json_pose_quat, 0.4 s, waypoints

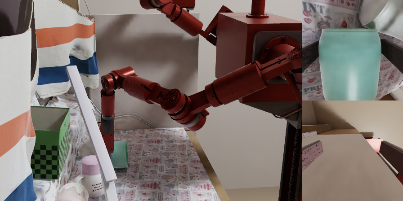R 176 -487 409, -1 1 -100, -100 1 1, 94. L 473 -50 46, 3 -35 -94, -4 -94 35, 92. Camera 458 1215 645, -10 -95 -31, -99 11 0
{"right": {"position": [0.176, -0.487, 0.409], "rotation": [0.002, -0.702, 0.712, 0.007], "gripper": 0.094}, "left": {"position": [0.473, -0.050, 0.046], "rotation": [0.177, 0.984, -0.018, 0.016], "gripper": 0.092}}

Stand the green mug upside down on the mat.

{"right": {"rotation": [0.002, -0.702, 0.712, 0.008]}, "left": {"position": [0.474, -0.050, 0.047], "rotation": [0.178, 0.984, -0.018, 0.014], "gripper": 0.076}}
